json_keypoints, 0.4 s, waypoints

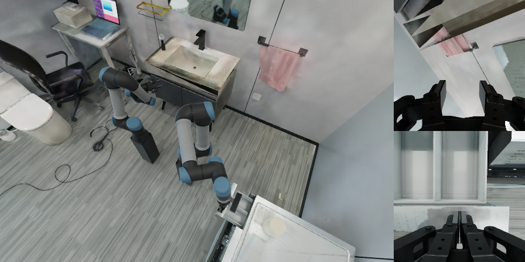R -255 -678 589, -1 -19 -98, -100 0 1, 1. L 389 244 532, 69 -72 14, 58 65 50, 40. Camera -499 -637 1674, 46 26 -85, 49 -87 0
{"right": {"points": [-254.0, -655.7, 706.6, -244.1, -678.4, 588.7, -265.5, -678.4, 588.8]}, "left": {"points": [307.1, 330.2, 515.4, 406.6, 263.8, 546.8, 372.1, 225.0, 517.2]}}

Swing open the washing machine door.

{"right": {"points": [-255.8, -650.3, 729.3, -245.4, -671.3, 611.2, -265.8, -671.3, 611.2]}, "left": {"points": [307.2, 330.2, 515.3, 406.6, 263.8, 546.7, 372.2, 225.1, 517.1]}}
